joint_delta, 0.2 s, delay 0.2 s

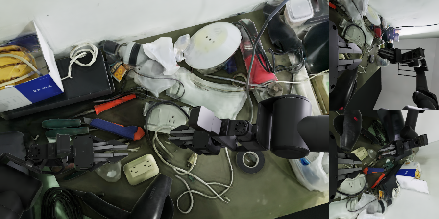R joints -116 -64 133 -133 -89 15 -4, 370 -66 179, 31 70 -64, 88 -47 -9, 11. L joints -42 57 -64 -95 51 -9 -61, 376 77 154, -17 -96 -20, -98 17 3, 15. Camera 180 17 1199, 25 -7 -96, -26 -96 0

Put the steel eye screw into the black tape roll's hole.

R500500500500500500500492 L528617516442521479529501
